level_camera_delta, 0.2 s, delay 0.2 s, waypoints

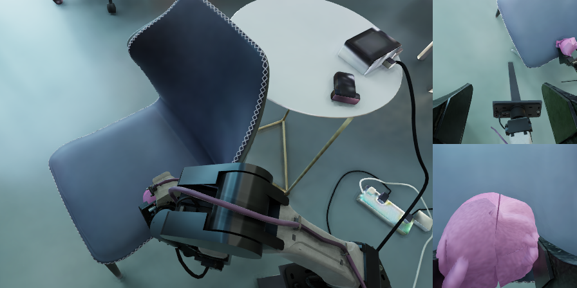R -96 691 203, -54 44 72, 82 6 58, 64. L -378 263 182, -8 89 45, 98 -1 18, 87. Camera 1162, 7 87 49, 100 -8 0

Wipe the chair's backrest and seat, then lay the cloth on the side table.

R499499500500500501494 L500500500500500500500
